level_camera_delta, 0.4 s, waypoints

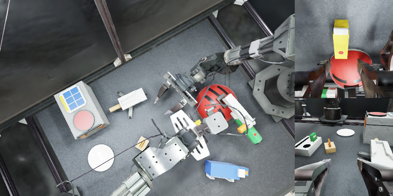R 48 684 83, -74 22 -64, -66 0 75, 49. L 156 650 11, 38 90 23, -50 0 86, 46. Camera 753, 0 99 17, 100 0 0

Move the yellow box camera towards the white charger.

R492525494496498505501 L504516497499501500501
